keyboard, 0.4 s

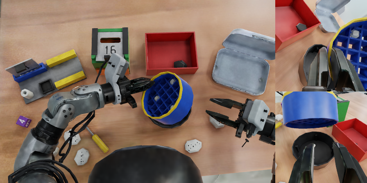R 179 551 105, -88 24 40, 41 -2 91, 24. L 32 575 173, 90 30 33, 44 -64 -63, 6. Camera 689, 0 97 25, 100 0 0

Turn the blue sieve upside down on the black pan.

R> a16 r8 s6 k3 q3 j10 L> a10 k4 q2 l8 x6
